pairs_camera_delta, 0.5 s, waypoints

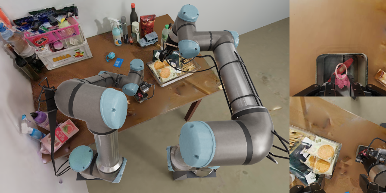R 116 -218 946, -18 33 93, -69 63 -36, 68. L -40 -18 1191, 0 49 87, -83 49 -27, 26. Camera 1055, 0 -49 -87

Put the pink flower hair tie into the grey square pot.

R: position x=+0 y=+0 z=+0 rotation rx=+0.2 ry=+0.0 rz=+0.2 | L: position x=+0 y=-1 z=-4 rotation rx=-0.2 ry=+0.0 rz=+0.0 grip=+10
